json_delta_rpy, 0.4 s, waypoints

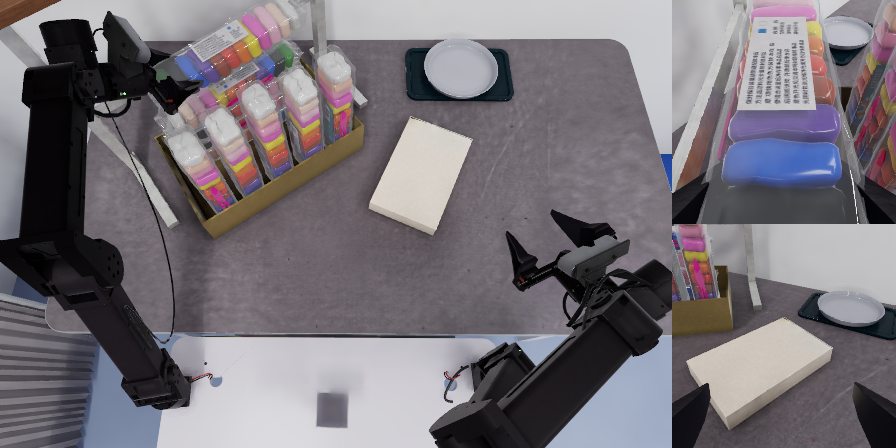R 231 -349 220, 89 37 -28, 39 -92 0, 87. L 533 234 276, 53 -69 -50, -81 -59 -4, 58. Camera 10 -20 868, 35 0 -94, -4 -100 -1

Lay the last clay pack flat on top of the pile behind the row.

{"right": {"position": {"x": 0.0, "y": 0.1, "z": 0.0}}, "left": {"position": {"x": 0.7, "y": 6.3, "z": -22.1}, "rotation": {"roll": 0.5, "pitch": -0.4, "yaw": 0.0}, "grip": 0.20}}
